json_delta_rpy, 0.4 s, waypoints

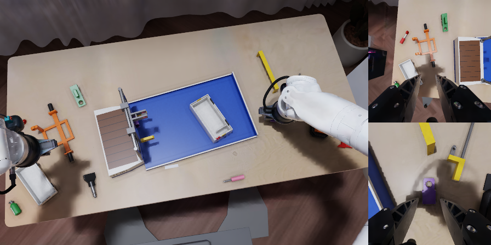R 462 -336 19, 13 -2 -99, -21 -98 -1, 48. L 408 369 185, 19 2 -98, 12 -99 0, 29. Camera 172 15 999, 31 -4 -95, -14 -99 0

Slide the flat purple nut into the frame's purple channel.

{"right": {"position": {"x": 0.9, "y": 0.9, "z": -4.2}, "grip": 0.05}, "left": {"position": {"x": 0.0, "y": -0.1, "z": 0.0}}}
